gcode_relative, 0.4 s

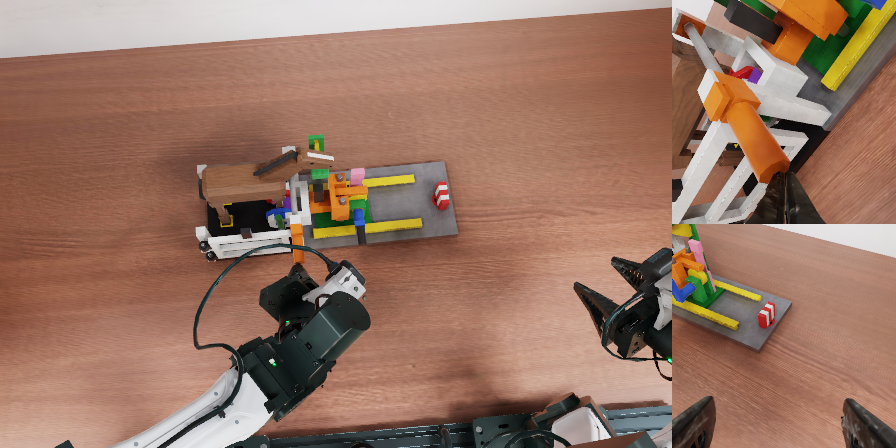R 192 -302 219, 79 42 -45, 47 -88 0, 60. L 256 89 121, 81 1 -58, -49 -53 -69, 0. Camera 49 61 910, 33 -4 -94, -8 -100 1

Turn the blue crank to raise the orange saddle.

T1 G91 G1 X0.0 Y0.0 Z0.0 A0.0 B0.0 C0.0 S59.9
T2 G91 G1 X-19.6 Y-2.2 Z-5.8 A0.9 B2.0 C-1.4 S0.0
